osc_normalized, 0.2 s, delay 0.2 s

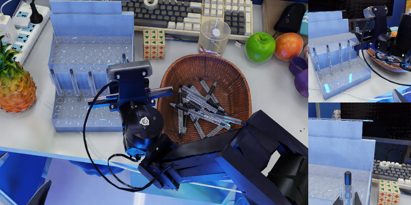R 452 21 170, 98 16 7, 16 -99 2, 9. L 216 185 185, 83 -55 -2, -55 -83 -1, 88. Camera -3 -1 724, 55 -5 -83, -4 -100 4

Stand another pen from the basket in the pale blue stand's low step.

[0.000, 0.001, -0.106, 0.000, 0.000, 0.000, 1.00, 0.000, 0.000, 0.000, 0.000, 0.000, 0.000, -1.00]
